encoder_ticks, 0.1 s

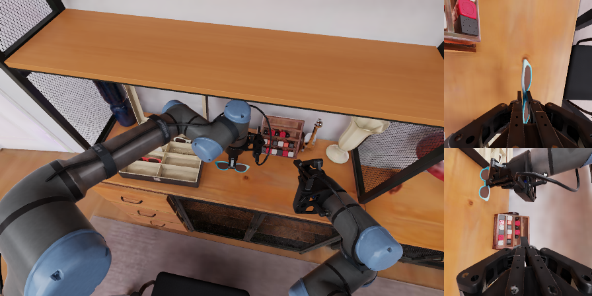R joints -50 -98 -132 24 77 -74, 574 -246 265, 81 39 -44, 47 3 88, 0. L joints -120 -139 -56 -76 90 56, 625 -37 99, 0 0 -100, -100 -5 0, 11. Camera 217 -73 855, 52 10 -85, 19 -98 0
1479,929,542,2318,2923,1206,0,681,472,1415,1186,3076,2687,11

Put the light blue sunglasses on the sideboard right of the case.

1479,929,542,2318,2923,1206,0,681,467,1405,1200,3075,2687,0
